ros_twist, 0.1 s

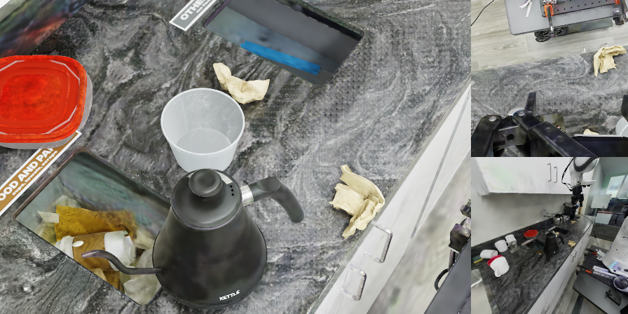R 360 -77 334, -23 -8 -97, 18 98 -13, 88. Camera 156 576 928, 32 -46 -83, -82 -57 0

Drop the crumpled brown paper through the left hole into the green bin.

twist: {linear: {x: -0.024, y: 0.072, z: -0.100}, angular: {x: -0.03, y: -0.16, z: -0.62}}
gripper: {position: 0.088}
